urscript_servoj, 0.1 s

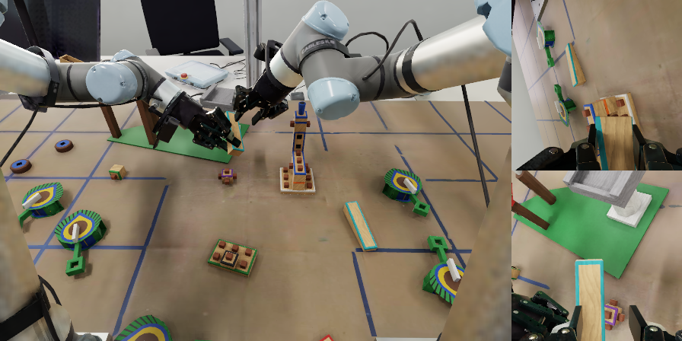R joints 103 -75 109 -151 -66 6, 565 5 199, 30 49 -82, 29 -86 -42, 46. L joints -90 -111 -106 -72 39 212, 514 39 151, -19 -79 -58, 28 52 -81, 32. Camera -67 -31 587, 74 2 -67, 2 -100 -1
servoj([1.8000, -1.3090, 1.9050, -2.6360, -1.1472, 0.1112]) # right
rq_move(121) # right
servoj([-1.5621, -1.9408, -1.8493, -1.2526, 0.6791, 3.7065]) # left
rq_move(162) # left

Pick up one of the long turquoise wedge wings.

servoj([1.8088, -1.2886, 1.8763, -2.6229, -1.1123, 0.1065]) # right
rq_move(120) # right
rq_move(255) # left
